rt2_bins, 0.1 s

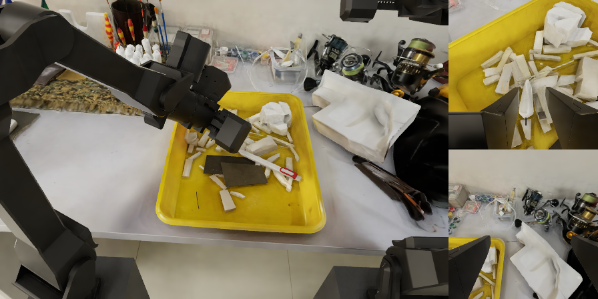R 352 -221 282, 77 2 -63, 2 -100 -1, 86. L 340 31 51, 53 -45 -72, -64 -77 0, 27. Camera -157 21 498, 69 0 -73, 3 -100 2

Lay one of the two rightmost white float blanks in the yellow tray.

0 128 128 128 128 128 128 0 129 133 139 138 127 125 170
